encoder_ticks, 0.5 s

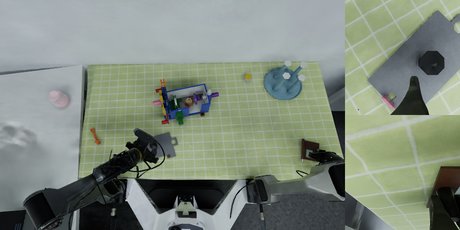R joints -80 105 -45 53 36 68, 149 -588 26, 49 -11 -87, 23 97 1, 16. L joints -50 61 -24 17 34 -34, 163 153 92, 36 -22 -90, -49 -87 2, 53. Camera -4 -1 999, 33 5 -94, 0 -100 -6
1140,3244,1533,2648,2458,2824,16,1476,2739,1770,2238,2432,1658,53

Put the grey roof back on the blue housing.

1140,3244,1533,2648,2458,2824,4,1468,2824,1838,2492,2263,1395,54
